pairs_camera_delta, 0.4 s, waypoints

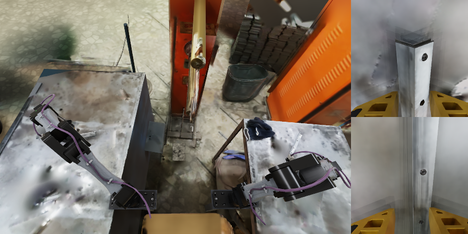R 516 306 853, -4 49 87, 98 18 -5, 29. L -547 106 972, 2 49 87, -18 -85 49, 26. Camera 921, 1 -49 -87

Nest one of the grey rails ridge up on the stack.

R: position x=+0 y=+0 z=+0 rotation rx=-0.1 ry=+0.1 rz=+0.0 grip=-29 | L: rotation rx=+0.0 ry=-0.1 rz=+0.1 grip=+21
